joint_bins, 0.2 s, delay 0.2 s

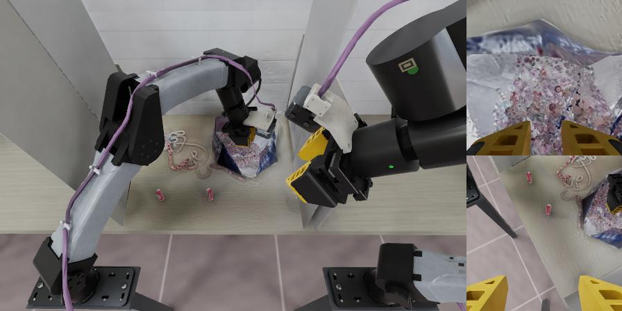R joints 62 53 71 -66 0 0, 110 -104 281, 31 59 -74, 88 -47 0, 48. L joints -38 144 134 -73 21 79, 366 -50 54, -14 -34 -93, -89 46 -3, 18. Camera -81 -9 549, 62 1 -78, 0 -100 -1

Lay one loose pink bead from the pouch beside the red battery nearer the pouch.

127 128 128 128 128 128 135 128 128 128 128 128 128 48
